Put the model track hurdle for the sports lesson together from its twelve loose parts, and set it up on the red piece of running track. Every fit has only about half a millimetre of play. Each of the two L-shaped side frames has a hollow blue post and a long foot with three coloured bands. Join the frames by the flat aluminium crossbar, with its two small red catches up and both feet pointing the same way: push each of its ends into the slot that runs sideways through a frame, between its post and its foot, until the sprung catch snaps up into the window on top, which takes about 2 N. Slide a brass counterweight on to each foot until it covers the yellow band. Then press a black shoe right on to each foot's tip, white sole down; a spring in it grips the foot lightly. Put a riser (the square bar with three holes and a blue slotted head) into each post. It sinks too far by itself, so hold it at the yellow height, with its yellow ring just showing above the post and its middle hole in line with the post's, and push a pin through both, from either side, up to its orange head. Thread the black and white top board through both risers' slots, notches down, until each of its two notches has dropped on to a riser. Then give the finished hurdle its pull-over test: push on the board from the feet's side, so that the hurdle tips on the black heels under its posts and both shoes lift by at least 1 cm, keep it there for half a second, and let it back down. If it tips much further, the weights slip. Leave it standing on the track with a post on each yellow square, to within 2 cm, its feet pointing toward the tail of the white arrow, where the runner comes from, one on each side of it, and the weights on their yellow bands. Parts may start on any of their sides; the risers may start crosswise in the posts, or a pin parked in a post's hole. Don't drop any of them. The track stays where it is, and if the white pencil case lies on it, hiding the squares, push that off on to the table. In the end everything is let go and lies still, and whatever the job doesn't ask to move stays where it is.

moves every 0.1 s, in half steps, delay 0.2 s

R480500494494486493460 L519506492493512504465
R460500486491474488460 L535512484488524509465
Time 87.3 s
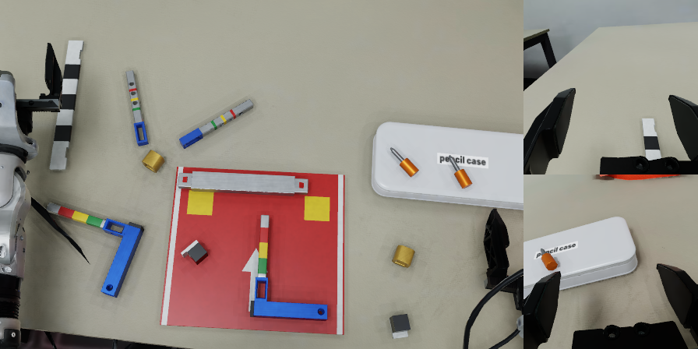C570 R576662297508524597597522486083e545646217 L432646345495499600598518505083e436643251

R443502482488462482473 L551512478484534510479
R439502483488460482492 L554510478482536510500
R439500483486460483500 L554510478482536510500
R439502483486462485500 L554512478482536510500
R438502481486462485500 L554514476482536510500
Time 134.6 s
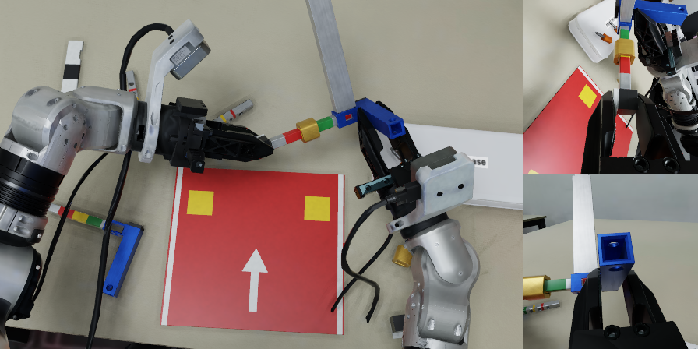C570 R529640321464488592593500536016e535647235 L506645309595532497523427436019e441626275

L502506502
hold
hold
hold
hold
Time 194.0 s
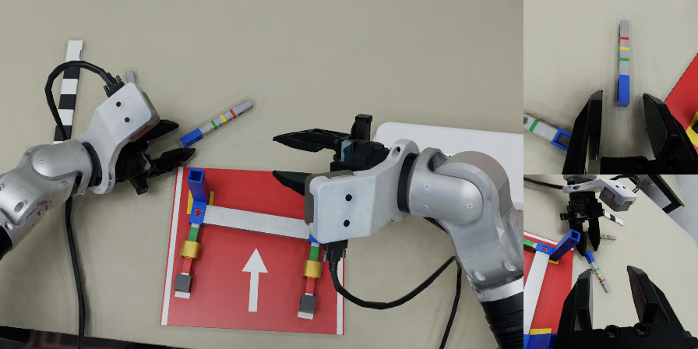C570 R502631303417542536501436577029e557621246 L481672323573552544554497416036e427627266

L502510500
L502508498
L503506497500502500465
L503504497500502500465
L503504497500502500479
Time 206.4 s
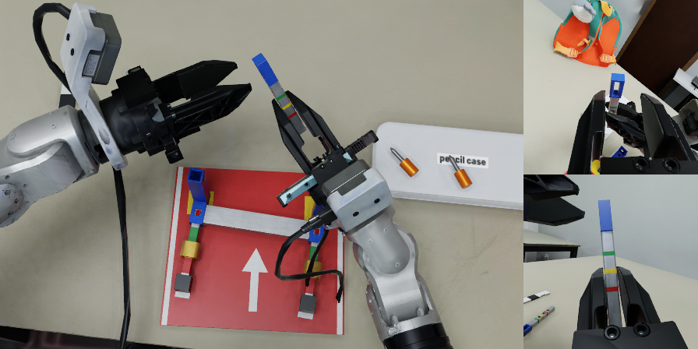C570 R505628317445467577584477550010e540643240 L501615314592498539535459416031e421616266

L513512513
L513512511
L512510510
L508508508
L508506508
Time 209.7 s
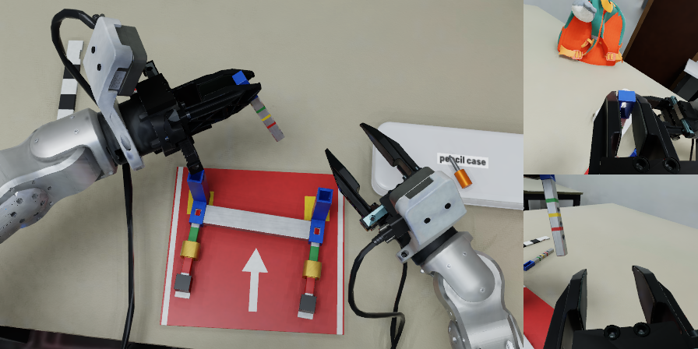C570 R522638311443502582580482557039e555635229 L502620314592499538537474411013e423620267

R554534502464502487500 L464506469527526527490
R555538500464502487500 L469508472518532527490
R555540498464502487500 L471510480509536523490
R555540498464504487500 L474510485503538522490
R539526499476504493500 L482512494497524515490
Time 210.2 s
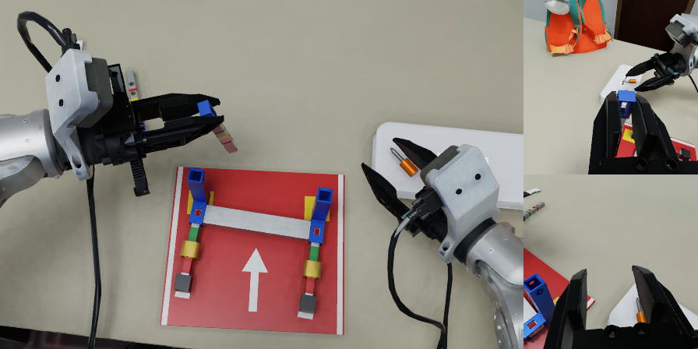C570 R532646310444530578579489561039e560629230 L494622307598509520520500402013e418614264

R537524500478504495500 L483514496495520513490
R537520500480502494500 L485512495495522513490
R539520501479502490500 L485508495495524513490
R531514499486502493500 L487510499494514510490
R526512498488502494500 L487510499495510507490
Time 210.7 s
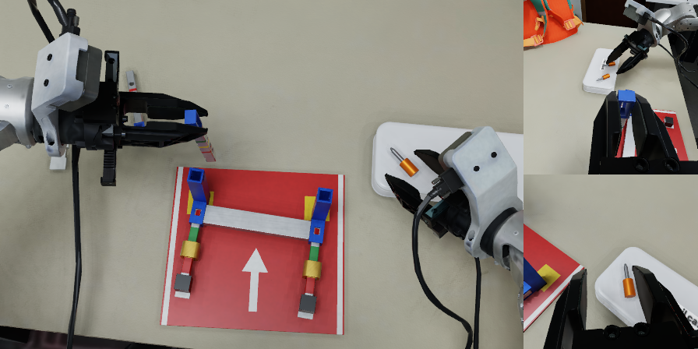C570 R539653310447548570578496562039e561625233 L491623303598519498497502400013e419611267

R525508501490502494500 L491508498495510507490
R525506503490504494500 L494504499497512507490
R525506503492504494500 L492506500495510505490
R523506501493502495500 L492506500495510505490
R523504503493502495500 L492506500497510505490
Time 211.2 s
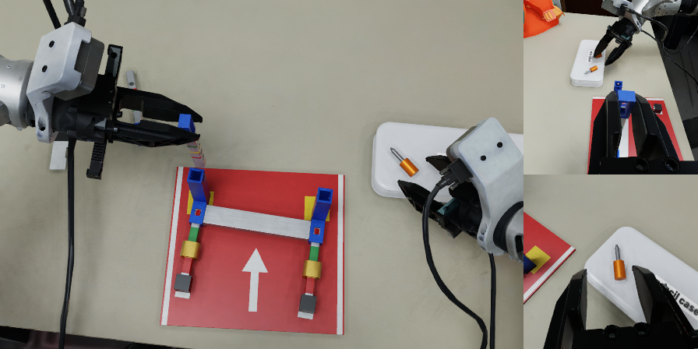C570 R543657310449557565578499562039e561624236 L489624302596524487486500401013e421610269

R519504502493502495500 L494504501497508505490
R515502503 L494504501497504505490
R509498502 L497502503
R507494505 L497502503
R505490505 L497502503
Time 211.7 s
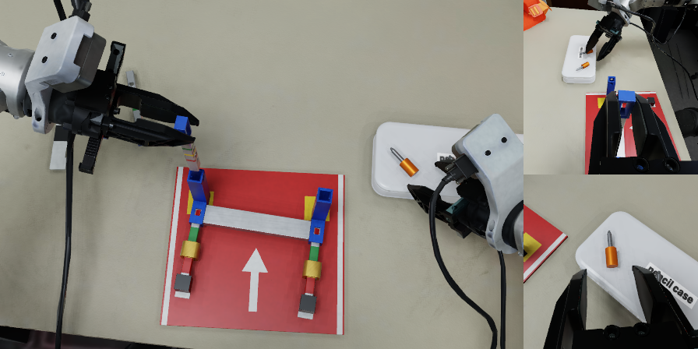C570 R545659309451562561578500562039e560623238 L488624301594526480479498402013e423610271

R505490505
R505490505
R505492505
R505494503
R502496502
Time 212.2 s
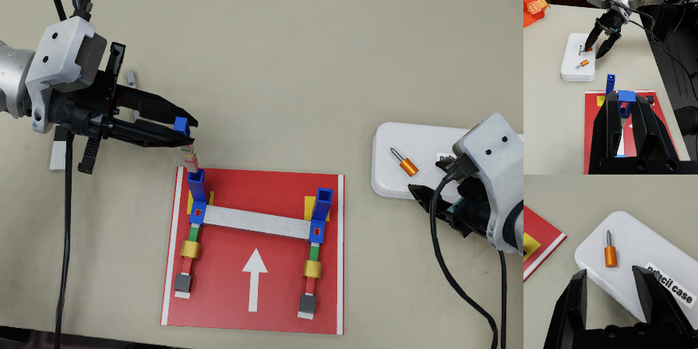C570 R546659310451562561579500562039e560623238 L487625301594527480480497402013e423610271

hold
hold
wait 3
R495512507
R491522514500502502500
R491526514
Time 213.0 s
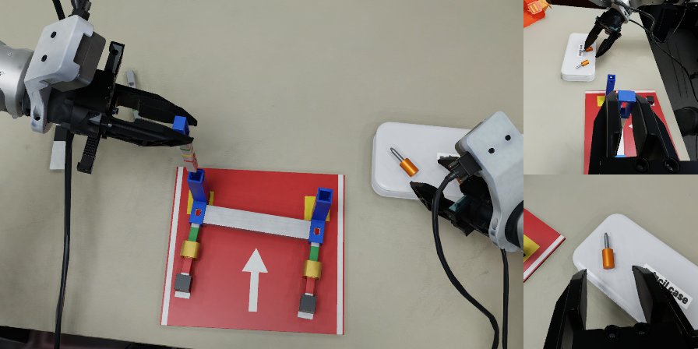C570 R546658310451562562579500562039e560623238 L487625302594526480480497402013e423610271

R492522512
R494518512
R492518512
R492516510
R492516508
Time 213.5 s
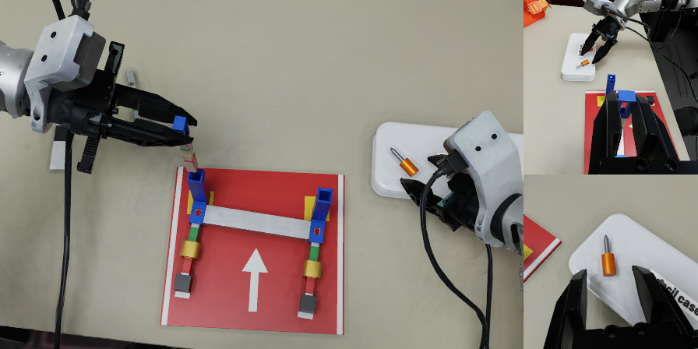C570 R544662313451561563579500561039e558625241 L487625302594526480480497402013e423610271

R492516508
R494512508
R495508505
R496504501500498498462
R496504499498498498462
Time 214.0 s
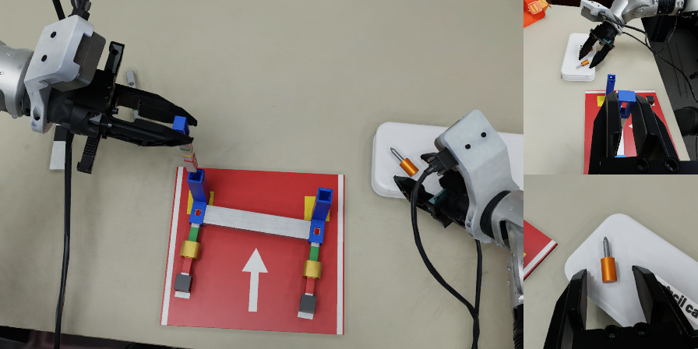C570 R543665314452561563580500561039e556626243 L487625302594526480480497402013e423610271

R496504499498498500476
R496504499498500500490
R498504500498500500490
R498504498498500500490
R498504498
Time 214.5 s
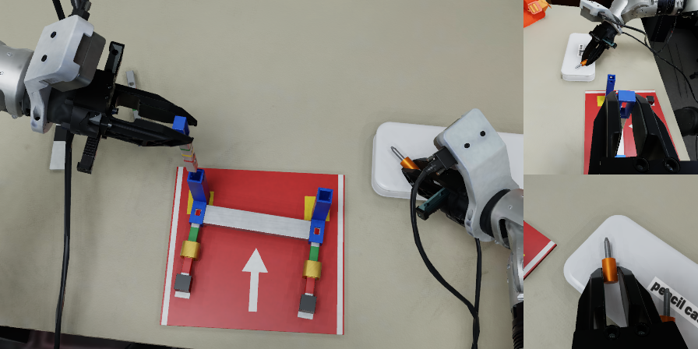C570 R543665315452561563579500561012e556626243 L487625302594526480480497402013e423610271

R500504498
R500504498
R500504498
R500504498
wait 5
R500482498 L500506500
R498460498500498500490 L502514498504500499490
R491432498500490500490 L502516498
R484408503506480501490 L502518498
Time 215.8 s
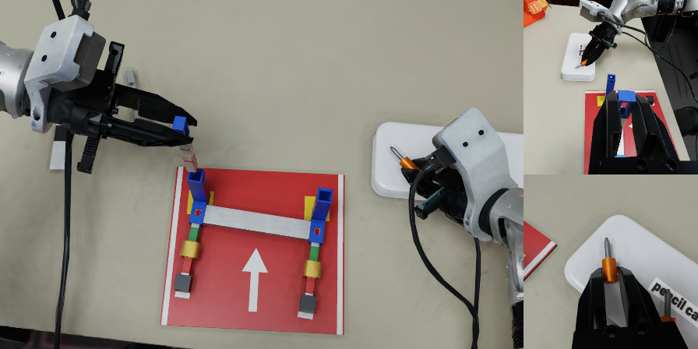C570 R543665314452562562579500561012e556625243 L487625302594526480480497402013e423610271

R479396505509474502490 L503514497
R484430503507482503490 L502512498
R467444497505480503490 L500510500
R445446494504472501490 L500506500
R441440493506470501490 L500506500
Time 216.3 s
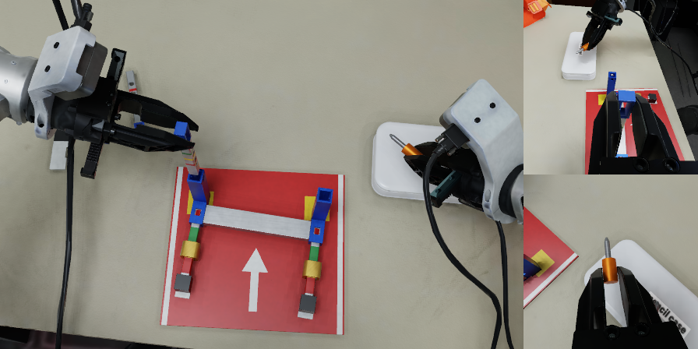C570 R540652313445563555571501570012e559619244 L487627301594526480480499402013e423611271

R434456490506470501490 L502504498
R428470488505470503490 L502504498
R415472488507468503490 L502504498
R413478487507468503490
R413486487507468503490
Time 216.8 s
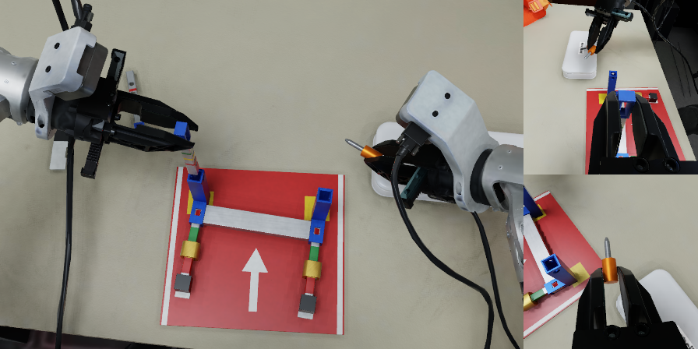C570 R526646310434563542555502583012e558618246 L487628302594526481480499402013e423611271

R415490486507468503490
R445486494506478501490
R450498495508478500490
R448506495508478500490
R441512495509474502490
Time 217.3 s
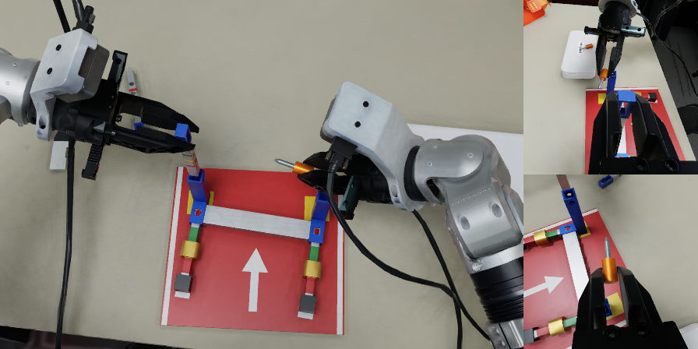C570 R509647306426561527537504593012e554619250 L487628301594526480480499402013e423612271

R456508497506480501490
R466504502508486500490
R473500506508490500490
R476498510508492500490
R480496511508494500490
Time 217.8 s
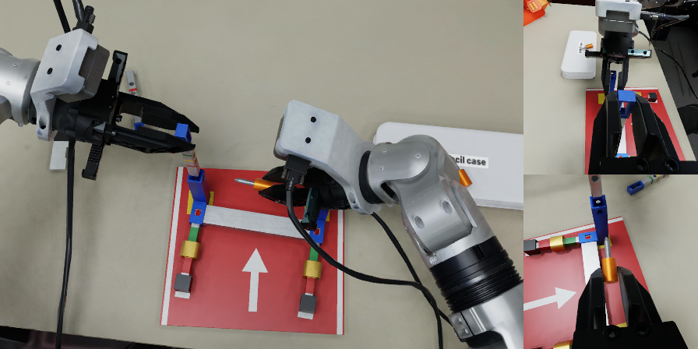C570 R499652303422561516523504597012e549622254 L487628301594526480480499402013e423612271

R484492510508496500490
R486492509509496502490 Le498490502
R484492510509496502490 Le498490502
R484492510509496502490
R488490509506496501490
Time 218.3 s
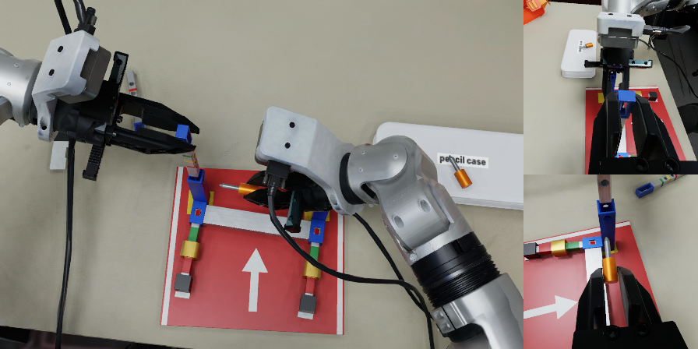C570 R495655303422561514520504598012e546623255 L487628301594527480479499402013e423611271

R494488508507498503490 L498498502
R498484509507498503490 L498498502
R498482509509498502490
R498484509506500501490
R498484509507500503490
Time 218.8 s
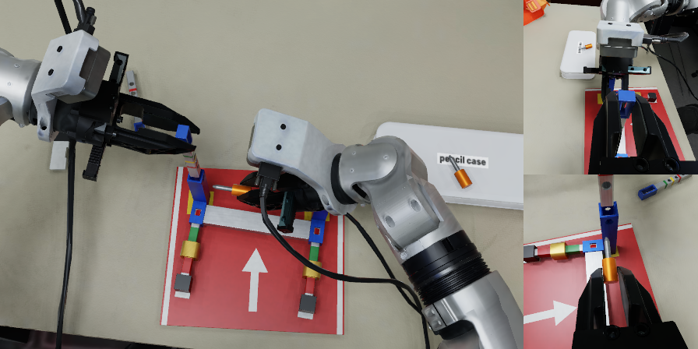C570 R493656303422561513519503598012e545624256 L487628301594526480479499402013e423611271

R497484507506500501490
R499488506
R499492504
hold
hold
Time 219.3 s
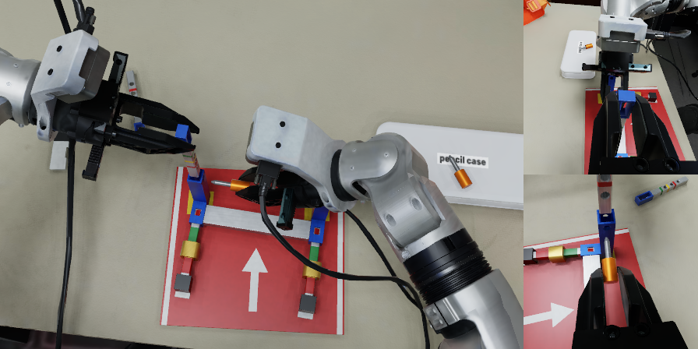C570 R493654304422560514518500598012e545623256 L487628301594526480480499402013e423611271

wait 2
L498506500
L498512500
L498512500
L500514498
L502512498
L502514498
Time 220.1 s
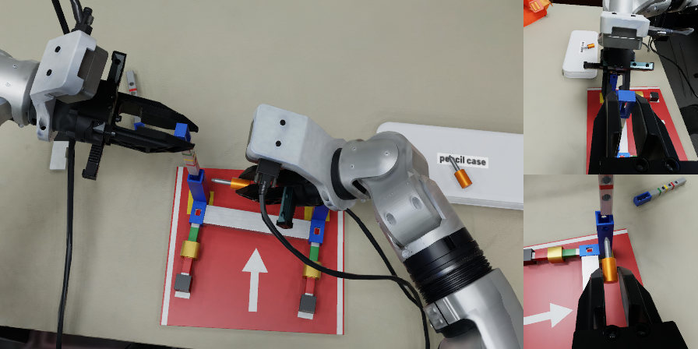C570 R493654304422561515519500598012e545623256 L487629302595526481480499402013e423611271

L502516498498502498490
L502514498
L500510498
L499506496
L501506496
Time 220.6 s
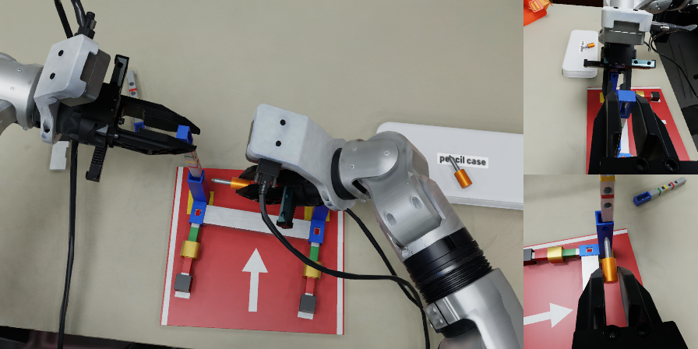C570 R493654304422561515519500598012e545623256 L487630302595525481480499402013e424612271

L501506496
L501506496
L501504496
L501504496
L502504498
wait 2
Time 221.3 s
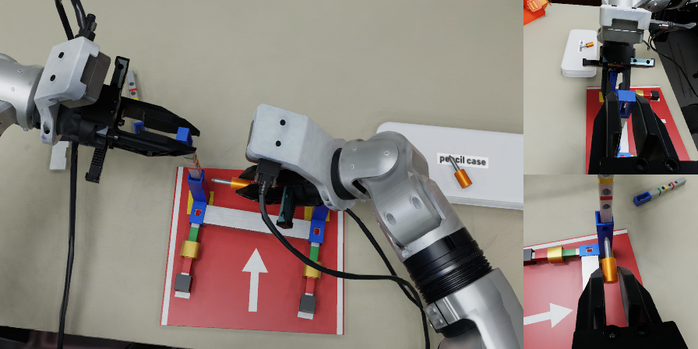C570 R493654304422561515519500598012e545623256 L487631302595525480480499402013e424612271

hold
hold
hold
hold
hold
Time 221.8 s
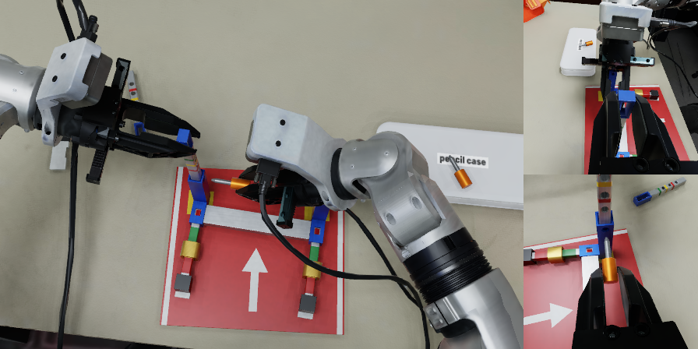C570 R493654304422561515519500598012e545623256 L487631302595525480480498402013e424613271

L500504500
L500510498500500502490
L500512498
L498514498
L498516498
L498518498
L500516498
L500516498
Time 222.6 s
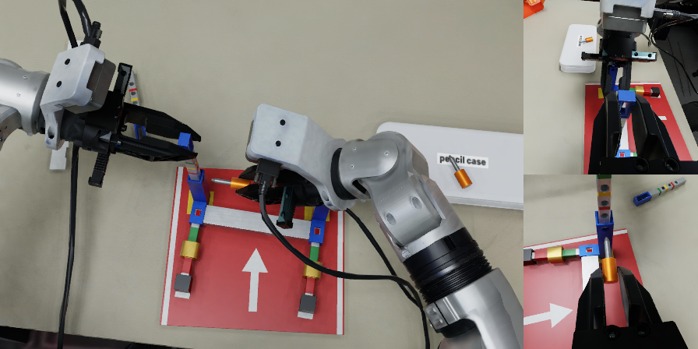C570 R493654304422561515519500598012e545623256 L487634302594526480480498402013e424614271

L500518498
L498518498
L498514498
L500516498
L500518498
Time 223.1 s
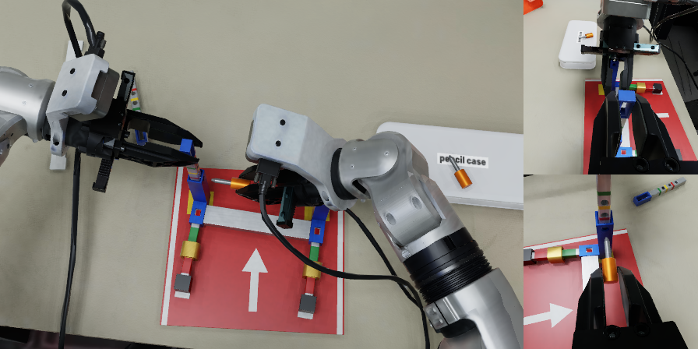C570 R493654304422561515519500598012e545623256 L487637301594526480480498402013e425615271

L500518498
L500518500
L500518500
L498508500
L498506498
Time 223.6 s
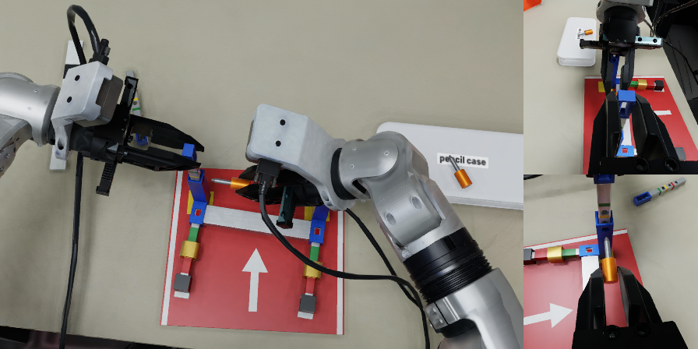C570 R493654304422561515519500598012e545623256 L487639301594526480479498402013e426617271

L498504498
hold
hold
hold
R496498499 L500504498
R490496500 L500506498
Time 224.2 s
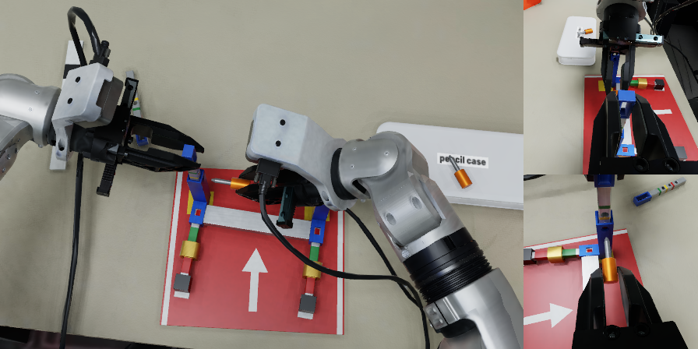C570 R493654304422561515519500598012e545623256 L487640301594526480479498402013e426617271

R488496501
R490498500
R492500502
R490500502
R492502502
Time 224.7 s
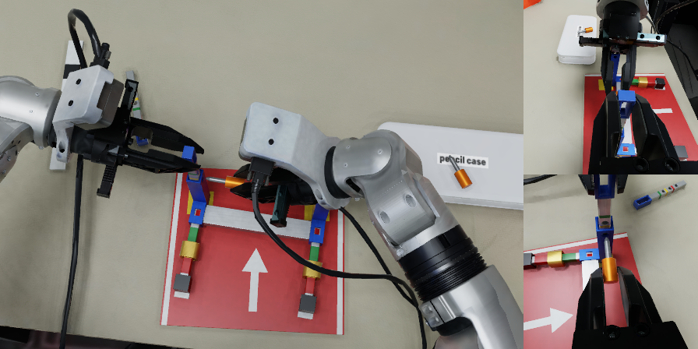C570 R491653305422561515519500598012e544623256 L487641301594526480480499402013e426617271

hold
hold
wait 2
R494500499 L500498500502502498490
R488498501500498498490 L500498500
R486498501 L500496500
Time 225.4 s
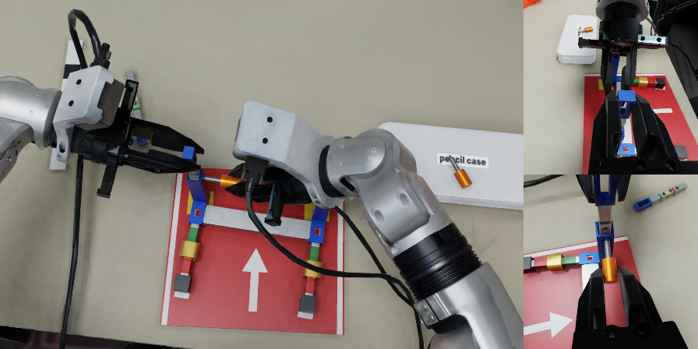C570 R490653305422561515519500598012e544623257 L487641301594526480480498402013e426618271

R484496502 L502496500
R482494502 L504496499
R482494502 L504496499
R478496503 L505496497
R476496501 L505496497
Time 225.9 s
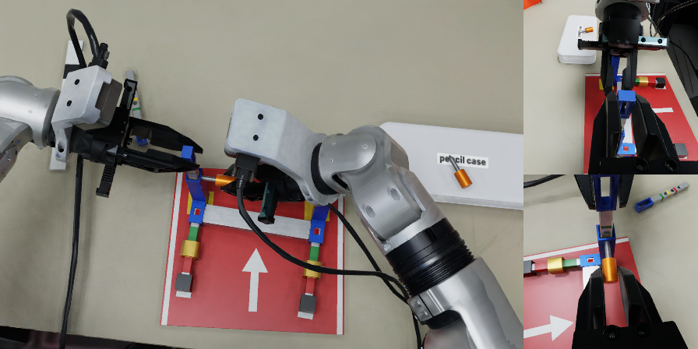C570 R489653305423562514519501598012e542623258 L487641302594526480480499402013e426618271

R472496502503496503490 L505496497
R481496498 L505498497
R490494500 L504498499
R494496499 L502498500
R500498502 L500500500
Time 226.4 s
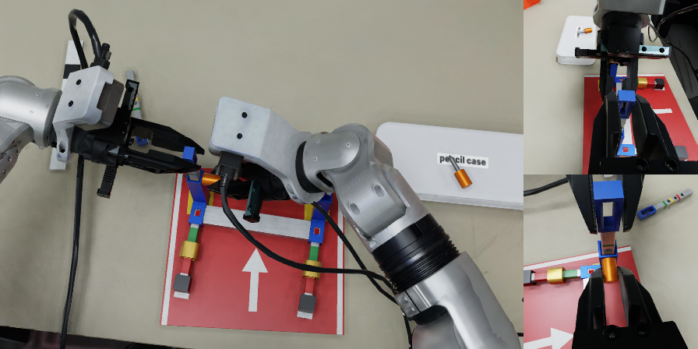C570 R485653306423562514518501598012e540623259 L487641301594526480479499402013e426618271

hold
R496496501
R496496499
R496496499
R496496499
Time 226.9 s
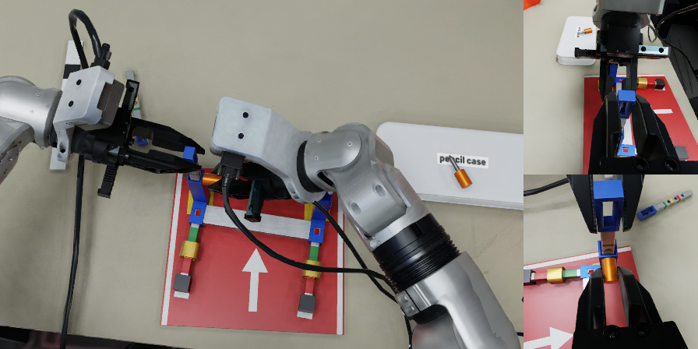C570 R485653306422562514518501598012e540623259 L487641301594526480479499402013e426618271

R496496499
R496496501
R496496499
R498498498
R498498500
R498498500
hold
R500498500500500500515 L500500500500500500515
R500500500500500500515 L500500500500500500515
R506492499500502500512 L479494505500500500512
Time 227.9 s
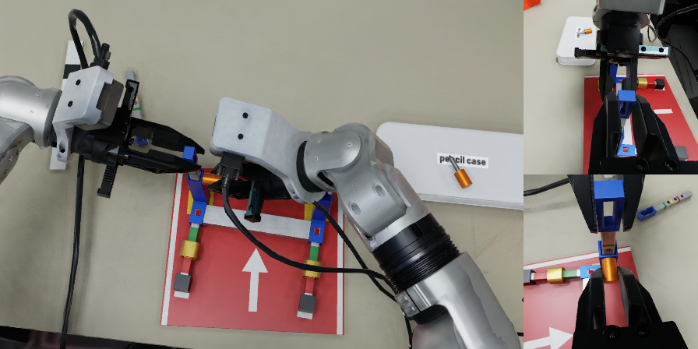C570 R485653306422561514517500598013e540623259 L487641301594525479479499402014e426618271

R518488498 L455490510
R522480497 L447494518510492510500
R522478497 L451500521518488516500
R526480496496504499500 L465512518528486524513
R532482495496508499500 L477518517531486528513
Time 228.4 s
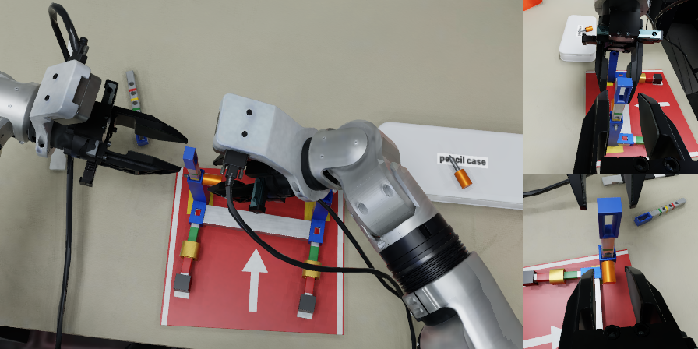C570 R486650306422560515517498598025e542622258 L482640303594528481480501402026e425616270

R547486498498514500513 L483522516534486531507
R557490498498520500513 L487526513534486531500
R563500498498524502508 L487528513534492531500
R561502499498524502500 L485528514534496533500
R559502499498524502500 L483528516532500534500
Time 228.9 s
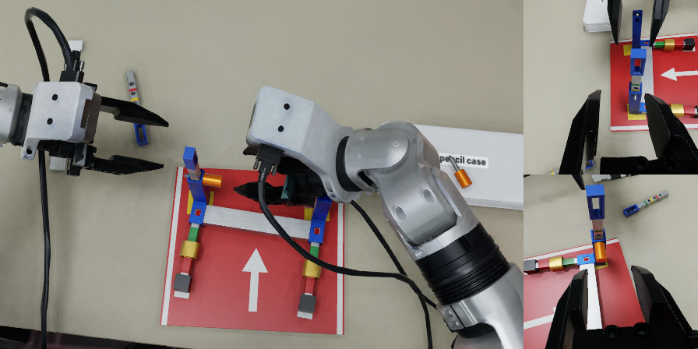C570 R495646305423560521525498597037e548620255 L478644307588548499488520403039e420611267

R560500501498526502500 L482526518535504535500
R559502499498526502500 L482528518532510534500
R559502499500526502500 L479528517531512536500
R559502499500524502500 L479526517528516535500
R562502501500524500500 L480526519528516535500
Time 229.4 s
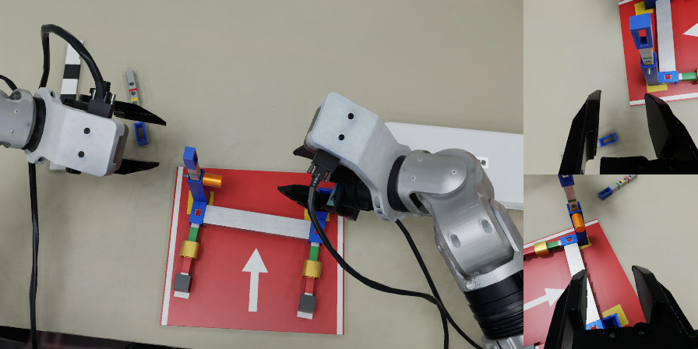C570 R507645305426558535541498591038e555621248 L475650310575566510477539411039e419609267

R562502501498526502500 L480524519528518535500
R564504500500526502500 L477526517530518534500
R564504500500526502500 L478524519530518534500
R564502500500524502500 L480524519530518534500
R564502500500524502500 L480524519528518535500
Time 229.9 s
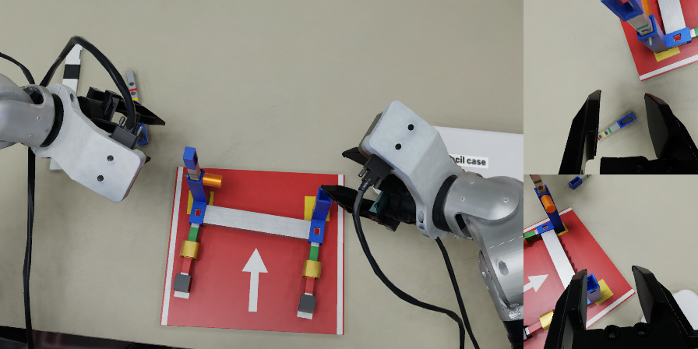C570 R519645306433556548556498582038e560621241 L471655314559579515455548425039e421608269

R566504500500526502500 L481524517528520535500
R567508499498528500500 L481522517526520535500
R567510499498526500500 L481520517524520536500
R567512499498526502500 L481518517521520538500
R569514497500526502500 L481518517519520539500
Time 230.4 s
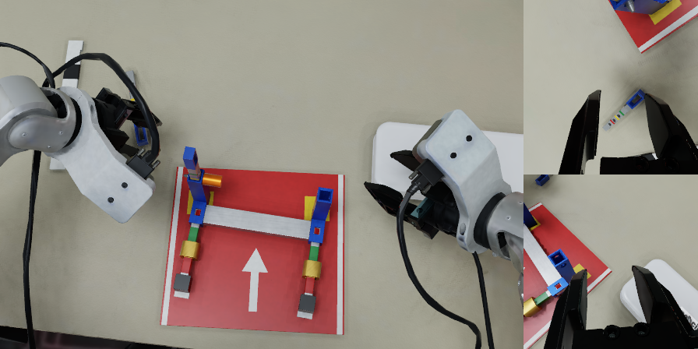C570 R531646306440554559569498572038e562621235 L468660318542587524433548443039e422608271

R569516497500528500500 L481518515515518542500
R569518497500528500500 L479518515514518544500
R569524497500526500500e500514480 L479516515512516544500
R571530496498526500500 L479516515512516544500
R569534497500524498500 L477514515512514542500
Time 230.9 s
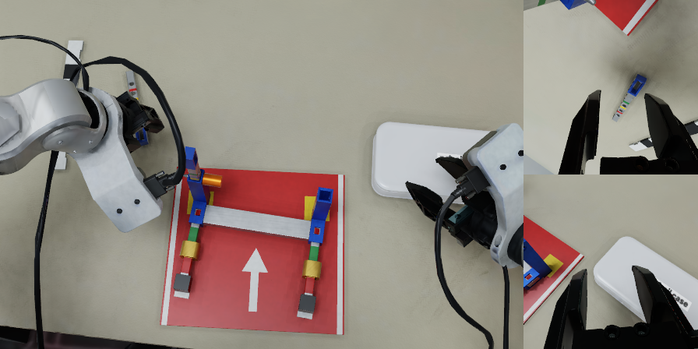C570 R543648306450552569581499559038e563622230 L465663320522593529414532460039e426608274

R560534495498522498500 L477512515510512537500
R550532493498518498500 L479508515509508531500
R536524494498512498500 L484506510505504521500
R531522493495510497500 L486504509506504517500
R529524491495510497500 L486502511505504515500
